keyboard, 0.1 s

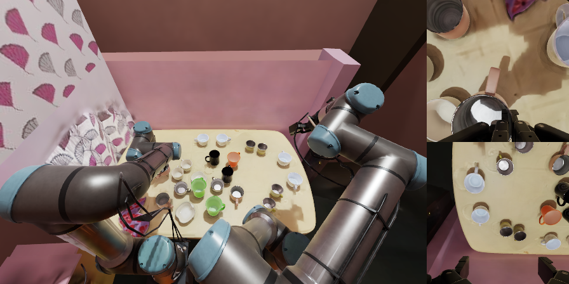R 358 516 510, -1 88 48, -100 -1 -1, 88. L -325 852 579, 0 100 0, -95 0 31, 6. Camera 932, -1 74 67, 100 1 0

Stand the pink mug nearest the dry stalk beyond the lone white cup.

L> x5
